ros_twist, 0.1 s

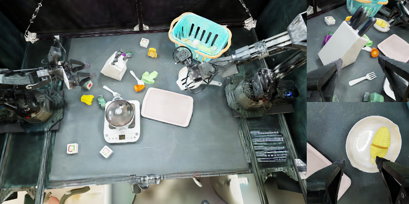R 80 -202 61, 35 5 -94, 47 -87 13, 52. L 116 215 144, 36 -87 -34, -83 -47 31, 62. Camera -300 -20 808, 36 -2 -93, -7 -100 -1

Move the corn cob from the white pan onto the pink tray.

right_twist: {linear: {x: 0.106, y: -0.081, z: -0.047}, angular: {x: -0.17, y: -0.15, z: -0.79}}
right_gripper: {position: 0.052}
left_twist: {linear: {x: 0.000, y: 0.000, z: 0.000}, angular: {x: 0.00, y: 0.00, z: 0.00}}
left_gripper: {position: 0.062}
